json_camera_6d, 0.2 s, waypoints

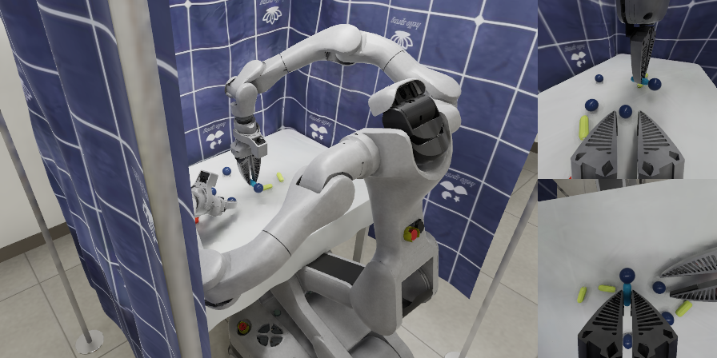R -61 2 1434, 6 78 62, -81 40 -42, 16. L -136 78 1393, 36 5 93, 90 24 -36, 46. Camera 889, 0 -83 -56
{"right": {"position": [-0.061, 0.002, 1.434], "rotation": [0.578, 0.485, -0.657, -0.814, 0.398, -0.422], "gripper": 0.016}, "left": {"position": [-0.136, 0.078, 1.393], "rotation": [0.237, -0.971, -0.040, 0.903, 0.235, -0.359], "gripper": 0.046}}

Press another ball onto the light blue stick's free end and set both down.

{"right": {"position": [-0.058, 0.011, 1.429], "rotation": [0.704, 0.422, -0.571, -0.706, 0.501, -0.500], "gripper": 0.001}, "left": {"position": [-0.133, 0.078, 1.412], "rotation": [0.240, -0.970, -0.047, 0.905, 0.241, -0.351], "gripper": 0.048}}
